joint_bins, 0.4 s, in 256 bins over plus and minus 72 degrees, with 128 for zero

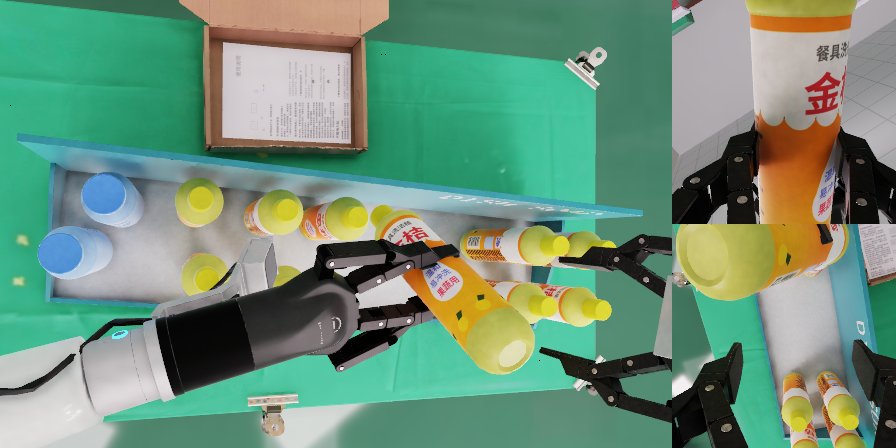R joints 160 -58 -109 69 -48 -87 52, 402 -124 475, 9 32 -94, 96 -28 0, 71. L joints -81 48 80 -54 1 66 -114, 427 -50 413, 22 -98 0, 84 19 50, 45. Camera 464 180 889, 2 -26 -96, -3 -96 26

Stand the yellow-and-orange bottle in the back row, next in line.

129 128 128 129 128 128 130 170 133 129 113 127 141 128 189 77
